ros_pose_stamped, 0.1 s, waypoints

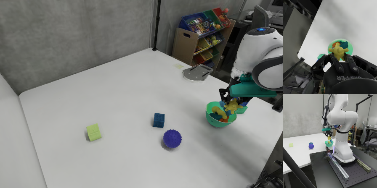R 495 -72 163, -7 -16 -99, 65 74 -16, 39. Camera 286 531 643, 65 -36 -66, -48 -88 1
pose: {position: {x: 0.4948, y: -0.0725, z: 0.1634}, orientation: {x: -0.350, y: -0.933, z: 0.085, w: 0.004}}
gripper: {position: 0.0390}

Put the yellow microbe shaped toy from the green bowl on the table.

pose: {position: {x: 0.4850, y: -0.0696, z: 0.1822}, orientation: {x: -0.341, y: -0.936, z: 0.079, w: 0.021}}
gripper: {position: 0.0000}
